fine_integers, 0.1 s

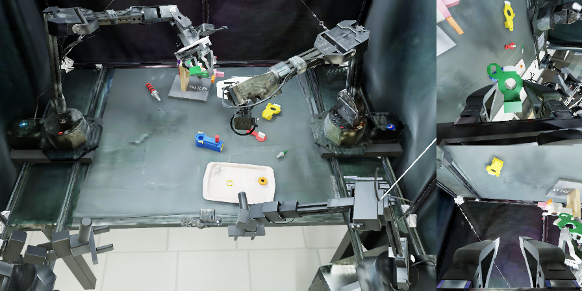R -12 -125 278, 81 -20 -55, 15 98 -13, 28. L 114 6 218, -42 -49 -77, -45 -62 64, 52. Camera -883 -16 1017, 65 -2 -76, -2 -100 0
-1216,-12525,27817,880,21621,-2346,2842,11437,570,21826,23423,-7906,-3369,5204

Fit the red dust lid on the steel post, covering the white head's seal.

-645,-14948,27703,3323,21984,-2307,2776,13941,414,20936,22816,-9724,-1759,1185
